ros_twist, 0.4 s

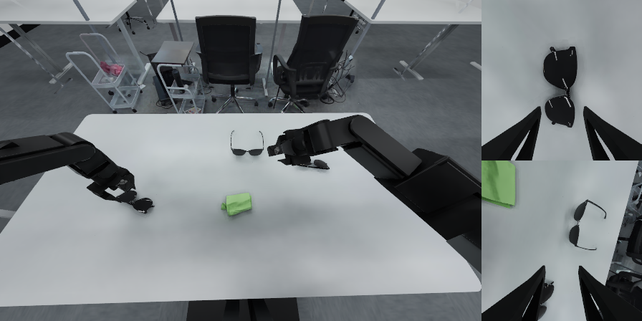R 488 -109 178, 31 37 -88, 88 23 41, 45. L 378 445 64, -27 -10 -96, -89 39 21, 56. Base. Camera 219 27 590, 50 -1 -87, 0 -100 1

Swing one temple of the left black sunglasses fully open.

right_twist: {linear: {x: 0.000, y: -0.001, z: -0.005}, angular: {x: -0.01, y: 0.01, z: 0.00}}
right_gripper: {position: 0.045}
left_twist: {linear: {x: -0.009, y: 0.005, z: 0.001}, angular: {x: 0.01, y: 0.01, z: -0.01}}
left_gripper: {position: 0.057}
cmd_vel: {linear: {x: 0.000, y: 0.000}, angular: {z: 0.000}}
